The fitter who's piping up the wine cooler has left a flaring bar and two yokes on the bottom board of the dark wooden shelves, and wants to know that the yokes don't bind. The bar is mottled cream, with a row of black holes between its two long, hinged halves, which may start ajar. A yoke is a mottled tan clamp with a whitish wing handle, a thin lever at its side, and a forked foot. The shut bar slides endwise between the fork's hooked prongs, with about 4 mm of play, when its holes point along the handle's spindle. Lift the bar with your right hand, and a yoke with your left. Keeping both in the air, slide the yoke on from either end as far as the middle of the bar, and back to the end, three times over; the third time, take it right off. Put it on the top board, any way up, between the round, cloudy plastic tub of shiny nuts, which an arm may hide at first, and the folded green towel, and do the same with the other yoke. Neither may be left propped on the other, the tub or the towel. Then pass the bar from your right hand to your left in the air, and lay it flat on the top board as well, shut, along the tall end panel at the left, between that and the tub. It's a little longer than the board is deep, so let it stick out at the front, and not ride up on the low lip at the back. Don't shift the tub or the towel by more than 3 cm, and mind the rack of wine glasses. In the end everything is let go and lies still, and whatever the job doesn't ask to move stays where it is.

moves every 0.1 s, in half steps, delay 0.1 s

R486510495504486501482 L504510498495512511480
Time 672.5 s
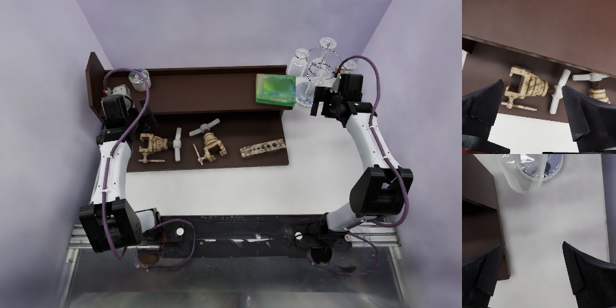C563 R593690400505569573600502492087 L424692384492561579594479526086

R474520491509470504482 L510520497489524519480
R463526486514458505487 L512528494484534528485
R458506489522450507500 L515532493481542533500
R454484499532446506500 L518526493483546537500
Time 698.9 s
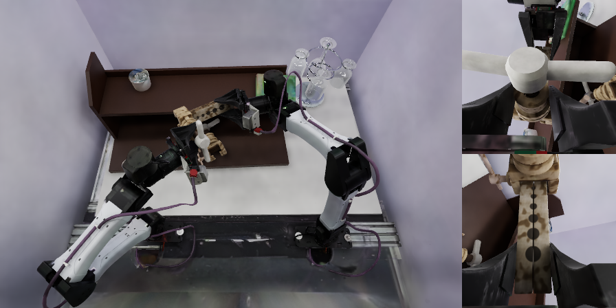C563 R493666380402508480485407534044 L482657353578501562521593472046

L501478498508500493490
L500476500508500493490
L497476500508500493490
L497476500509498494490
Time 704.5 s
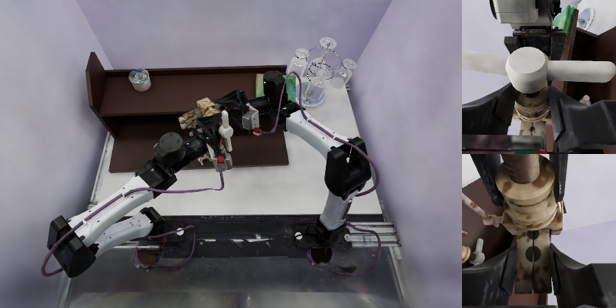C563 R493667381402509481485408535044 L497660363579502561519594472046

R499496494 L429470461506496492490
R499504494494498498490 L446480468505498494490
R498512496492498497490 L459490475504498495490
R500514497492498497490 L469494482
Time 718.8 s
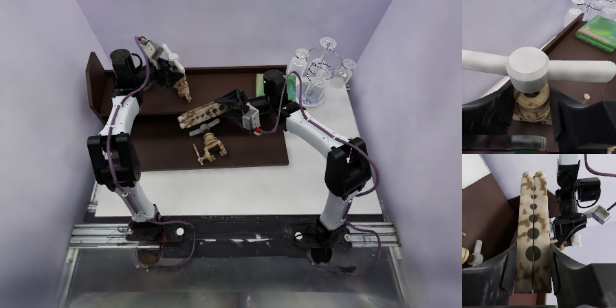C563 R493666380402508480485408535044 L459666425577508563563500423046

L495520504500498500525
L495520504497498500525
L493526510496496499500
L487544518490492500500
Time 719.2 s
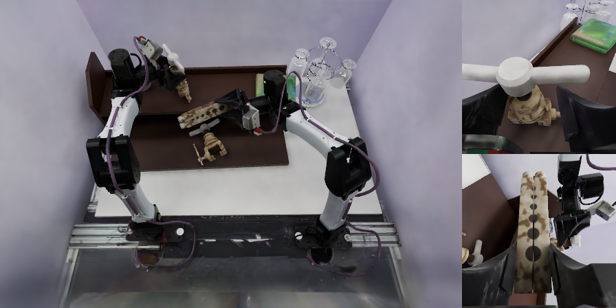C563 R493666380402508480485408535044 L460662422579505561561504421070

L486550522487490501500
L486548522486490499500
L487546521488492499500
L490542517488492499500
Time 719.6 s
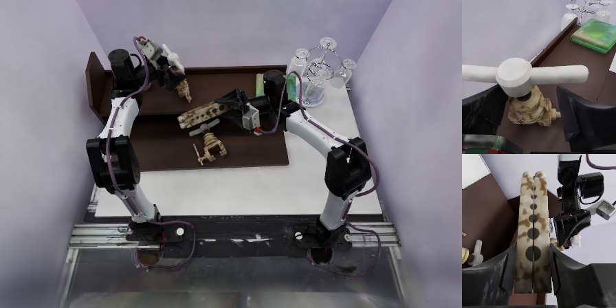C563 R493666380402508480485408535044 L460663423579505561561504421070

L492530511491494499500
L494506505
L497490500
L500488497
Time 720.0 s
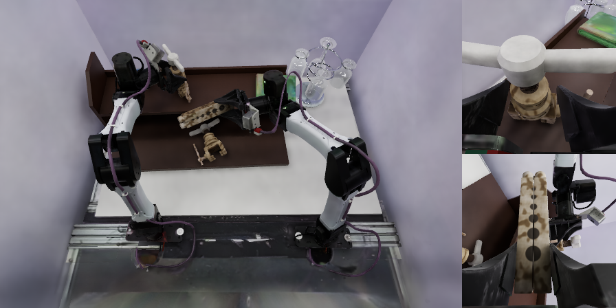C563 R493666380402508480485408535044 L458670425577508563564500423070

L502488497
L502488497
L501488498
L500488497
L500488497
L501488498
L501490498
L501490498
L501490498
L501490498
L501490498
L501490498
L501490498
L501490498
L501490498
L501492498
L501494498
hold
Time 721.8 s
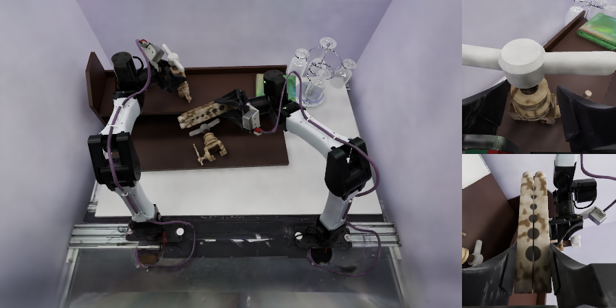C563 R493666380402508480485408535044 L459669425577507564564500423070

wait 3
R524488490506510502490 L482498487
R550476479510520503490 L463496473
R568468471512526504490 L453494463499502502500
R582452466518530506490 L443500453495502504500
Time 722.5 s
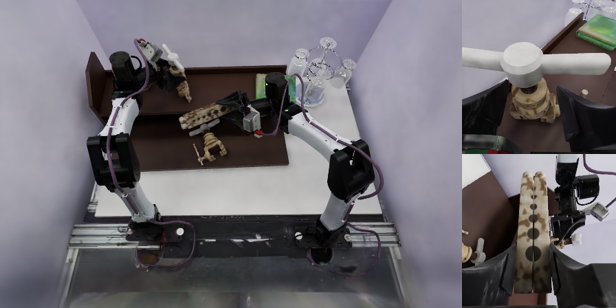C563 R495667378402510484485408535044 L457666423577506564564502423070

R586444474523532509490 L444516444489504505500
R583456484522534507490 L451532445485506504500
R581470487518534506490 L462546430480508510500
R578480492516536505490 L470556416477508515500
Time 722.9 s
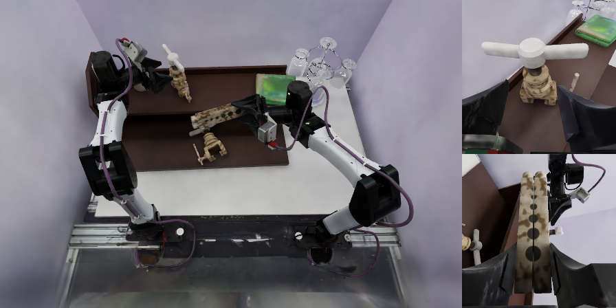C563 R507657370400507497492404527044 L447661417576507564564505423070

R578486492515536503490 L478560402473510520500
R579482493516538505490 L494566396475510524500
R582478493516538505490 L507572396476508527500
R582480493516538505490 L517574399476508530500
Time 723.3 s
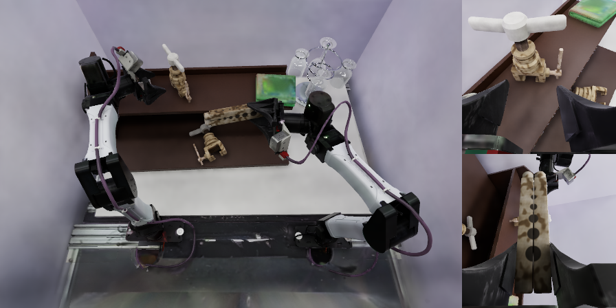C563 R519651365401504511498402520044 L444663405576518562562506422070

R581484495515540503490 L526584403475504531500
R580488496512540504490 L532600409471502533500
R579494501510540503490 L538614414469500532500
R582496506509542501490 L535618424468498534500
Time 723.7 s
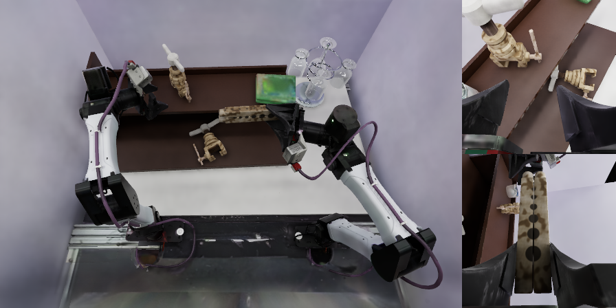C563 R530643358403499524504401510044 L448667391574532560559512420070

R583496509509542501490 L531620431470496535500
R583498509509544501490 L529616437470496535500
R559510521504534501490 L528618441470496535500
R536520532500526500490 L526620444467494535500
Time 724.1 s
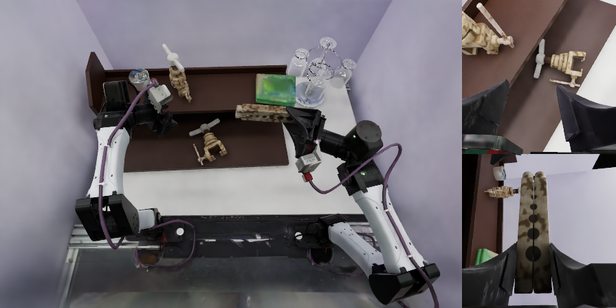C563 R541637352408494538507400501044 L456678381569547556557513419070

R517530545496518499490 L523622448467492535500
R512536551491516499490 L521624451465492534500
R512536551491516499490 L517626453464490533500
R512532551494516498490 L515624456462488532500
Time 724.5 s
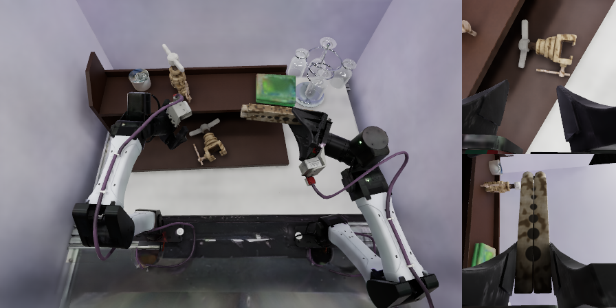C563 R543637351409493540507400500044 L463690373561562549553514416070

R511526543496514499490 L512624459462488532500
R510512530500512500490 L509624464463488530500
R509490511506508502490 L505624469462488529500
R502478497510502503490 L499604477468490524500
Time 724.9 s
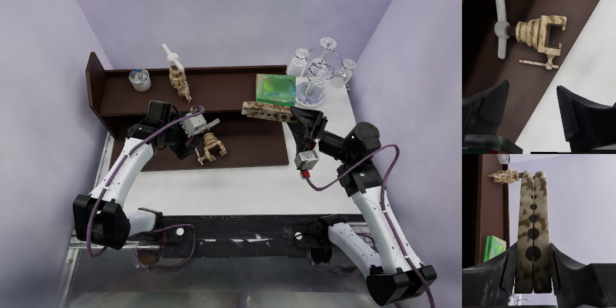C563 R545644358412498547506400507044 L468702368552575541553510416070

R499478492510498503490 L497590480473490520500
R497482490509496501490 L497580480477492518500
R497488490504496501490 L498578479478494516500
R497492490 L498576479478496516500
